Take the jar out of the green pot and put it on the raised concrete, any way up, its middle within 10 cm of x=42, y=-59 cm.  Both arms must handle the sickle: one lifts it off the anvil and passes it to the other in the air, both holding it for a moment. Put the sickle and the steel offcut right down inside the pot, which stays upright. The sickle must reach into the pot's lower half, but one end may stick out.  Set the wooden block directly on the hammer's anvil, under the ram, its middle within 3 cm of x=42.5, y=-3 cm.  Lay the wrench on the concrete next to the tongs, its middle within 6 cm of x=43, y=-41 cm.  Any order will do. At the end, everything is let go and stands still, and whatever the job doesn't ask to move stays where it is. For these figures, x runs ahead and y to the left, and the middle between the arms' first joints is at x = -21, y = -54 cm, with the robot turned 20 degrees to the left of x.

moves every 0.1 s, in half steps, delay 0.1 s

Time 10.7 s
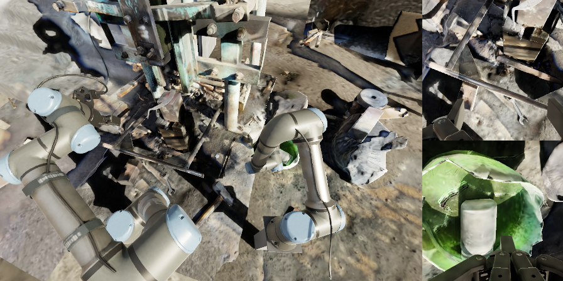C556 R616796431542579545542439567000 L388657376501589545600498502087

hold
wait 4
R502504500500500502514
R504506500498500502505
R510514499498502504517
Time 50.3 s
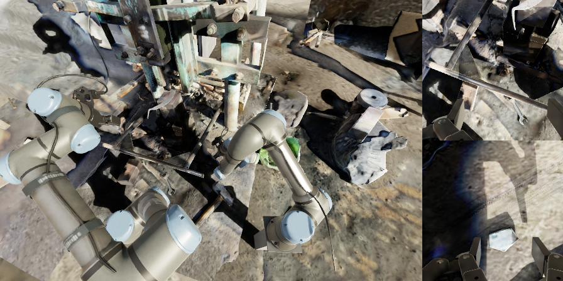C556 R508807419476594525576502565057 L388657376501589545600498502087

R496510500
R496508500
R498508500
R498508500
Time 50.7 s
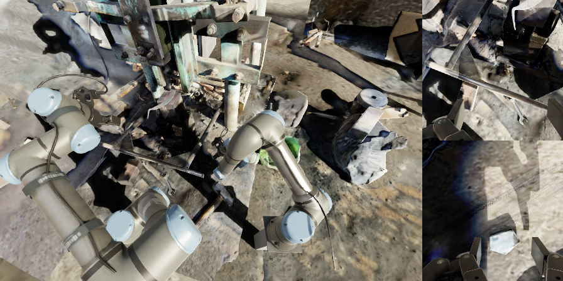C556 R507808420476594525576502565057 L388657376501589545600498502087

R498508500
R498506500
R498506500
R498506500
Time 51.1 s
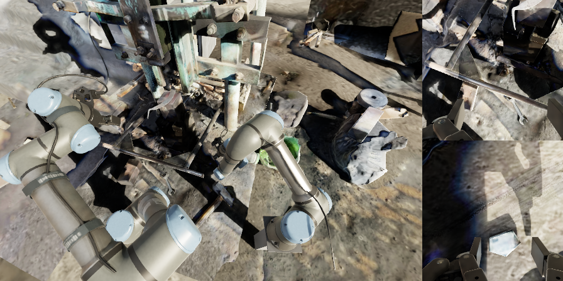C556 R507809420476594525576502565057 L388657376501589545600498502087

R498506500
R498506500
R498506500
R498506500
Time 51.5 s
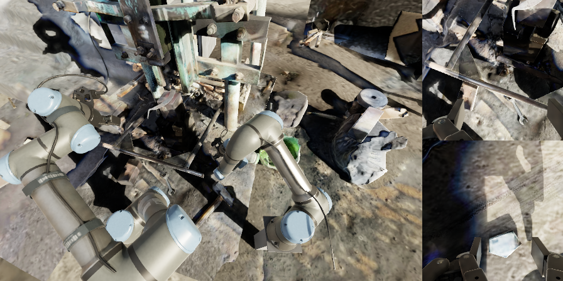C556 R507810420476594525576502565057 L388657376501589545600498502087

R498506500
R498506500
R498506500
R498504500
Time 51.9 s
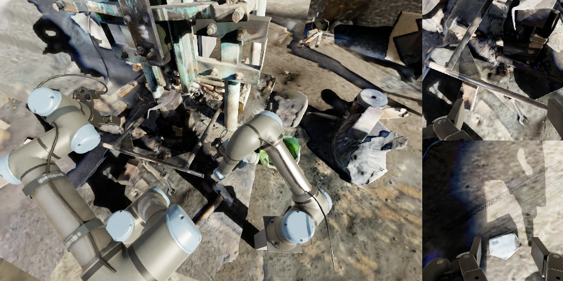C556 R507811420476594525576502565057 L388657376501589545600498502087

hold
R500502500500500500460
R500502498500500500460
R500500498500500500460
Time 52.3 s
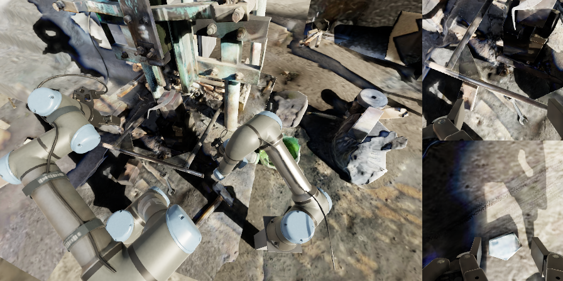C556 R507811420476594525576502565049 L388657376501589545600498502087

R502500496500500498460
R500500500500500500464
R500500500500500500464
R500498502500500500464
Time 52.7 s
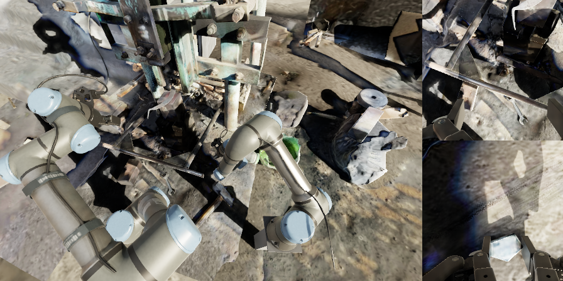C556 R507811420476594526576501565036 L388657376501589545600498502087

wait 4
R500494500
R500490500
R500482498
R502476498
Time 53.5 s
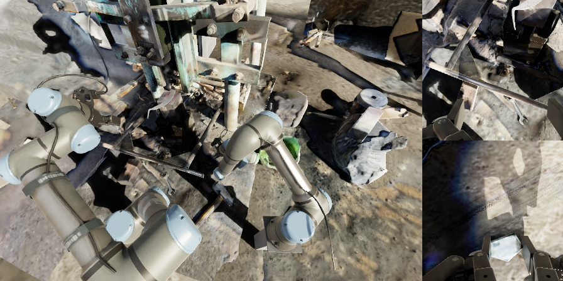C556 R507810420477594526576501565036 L388657376501589545600498502087

R504470496
R504468496
R506466494
R506466496
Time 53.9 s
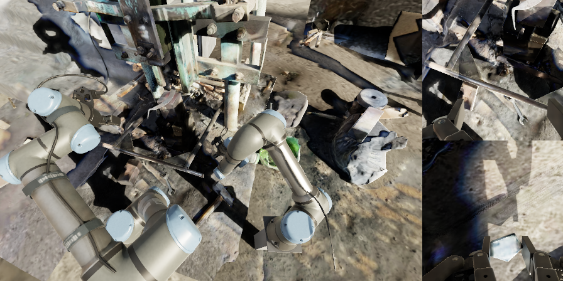C556 R507805420477594526576501565036 L388657376501589545600498502087

R504474496
R504480498
R502490498
R502494498
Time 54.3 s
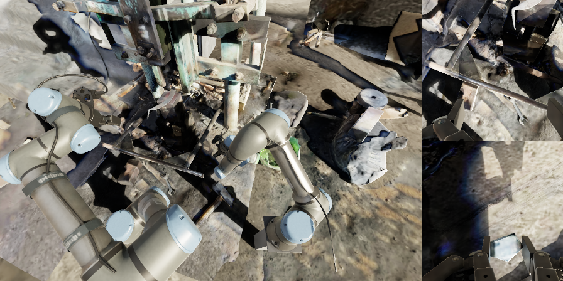C556 R508801419477594526576501566036 L388657376501589545600498502087

hold
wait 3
R515498513500506502490
R555498544498520502490
R618496588496540502490
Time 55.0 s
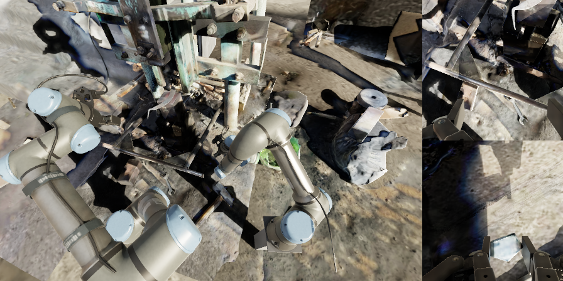C556 R510800420477594526577501564036 L388657376501589545600498502087

R685496622494560502490
R746494638492576503490
R798494632492586505490
R702496579494558502490
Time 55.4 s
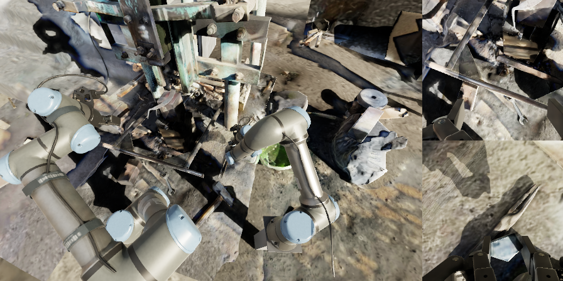C556 R545798442486594530596505529036 L388657376501589545600498502087

R725494561494560504490
R766490550494570504490
R736490544496560504490
R724494515496556504490
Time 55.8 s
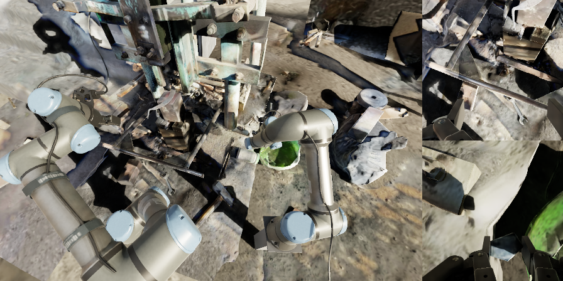C556 R591796455497595531599508486036 L388657376501589545600498502087

R740492496496560504490
R708492496498552504490
R669494483498542502490
R647494476498536502490
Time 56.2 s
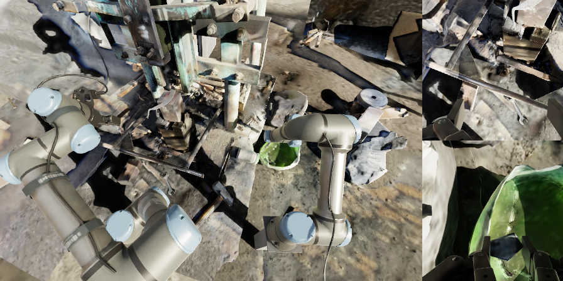C556 R629794455504596529589510455036 L388657376501589545600498502087

R647494474498536502490
R561500486498514502490
R514504497
R500506498
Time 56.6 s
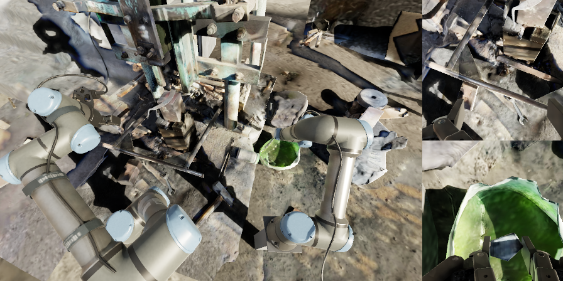C556 R648793452508596528580510441036 L388657376501589545600498502087

R500504498
R500504498
R500504498
R500504498
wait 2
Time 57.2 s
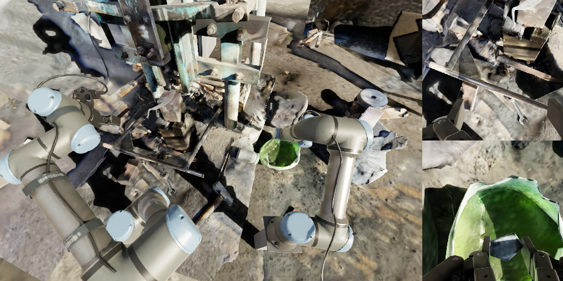C556 R648793452508596527580510441036 L388657376501589545600498502087

R498516502498502500490
R495560508494506502490
R487622517488510507490
R477678516483514509490
R468718504479518511490
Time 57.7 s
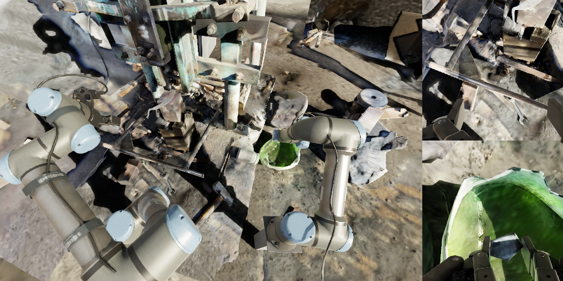C556 R647808453506597522577509437036 L388657376501589545600498502087

R465738486475520510490
R464738468475518510490
R465716456478516507490
R471674454482514505490
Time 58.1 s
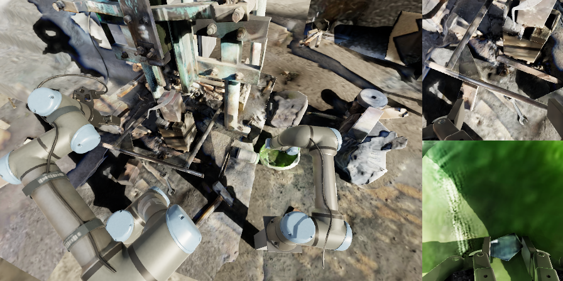C556 R641850450502600506569503427036 L388657376501589545600498502087

R480612467488510503490
R491548485494504500490
R496510498
hold
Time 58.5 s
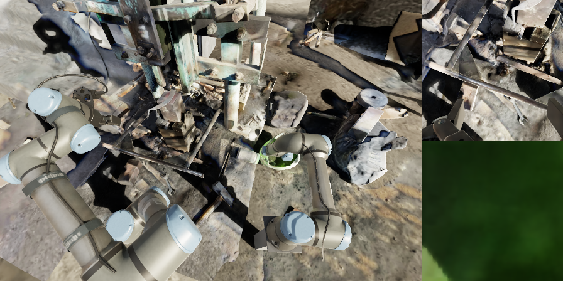C556 R638869445500600499564499424036 L388657376501589545600498502087

hold
hold
R500500500500500500522
R500500500500500500522
R500500500500500500522
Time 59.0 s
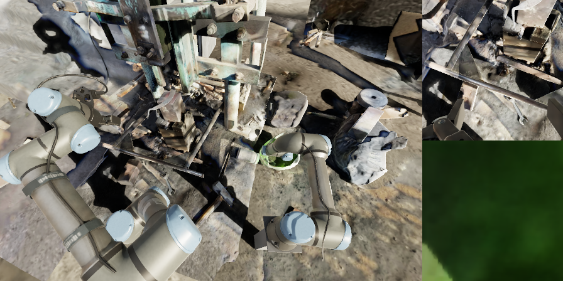C556 R638869445500600499565499424039 L388657376501589545600498502087

R500500500500500500517
R500500500500500500505
hold
hold
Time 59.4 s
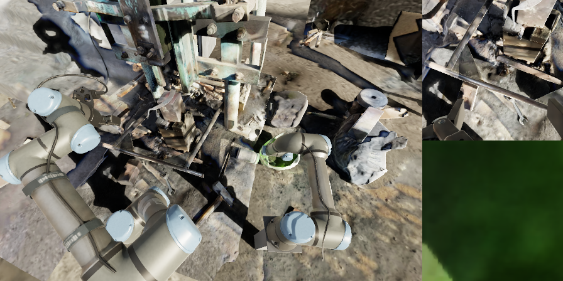C556 R638869445500600499565499424058 L388657376501589545600498502087

R502488500
R506458504506498496500
R512412505511496491500
R516368505517496485500
R518336495519494483500
R519316481521494481500
